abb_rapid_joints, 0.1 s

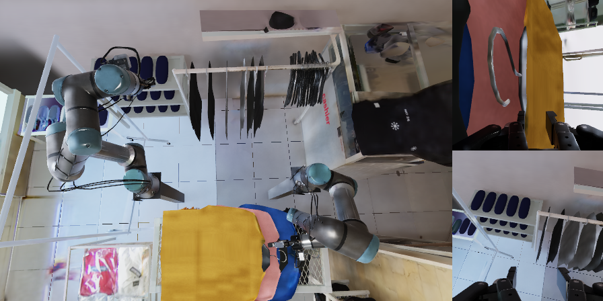R joints 191 -107 54 -38 -64 91, -288 -315 662, -44 -7 -89, -18 98 1, 53. L joints 65 -48 145 -236 -141 127, 357 226 72, 9 -91 -41, -2 -41 91, 29. Camera 200 -12 1492, -26 1 -96, 4 100 0
T_ROB_R: MoveAbsJ [191.3,-107.0,54.3,-38.2,-63.5,90.7], vmax, fine, tool0;
T_ROB_R: g_MoveTo 53.2;
T_ROB_L: MoveAbsJ [64.5,-47.7,144.5,-236.2,-141.4,127.3], vmax, fine, tool0;
T_ROB_L: g_MoveTo 29.1;

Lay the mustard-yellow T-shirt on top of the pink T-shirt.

T_ROB_R: g_MoveTo 52.6;
T_ROB_L: MoveAbsJ [68.1,-50.6,145.9,-231.5,-144.2,131.2], vmax, fine, tool0;
T_ROB_L: g_MoveTo 28.6;
